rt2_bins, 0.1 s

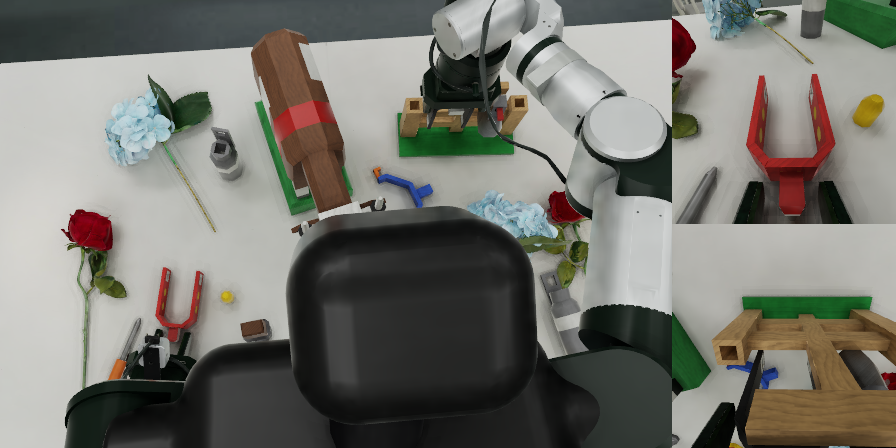R 462 -197 179, -9 1 -100, -6 -100 0, 76. L 141 299 20, 85 -16 -51, -19 -98 0, 36. Camera 60 26 1192, 22 -2 -98, -8 -100 0

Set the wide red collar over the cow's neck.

0 128 128 128 128 128 128 30 128 128 128 128 128 128 148
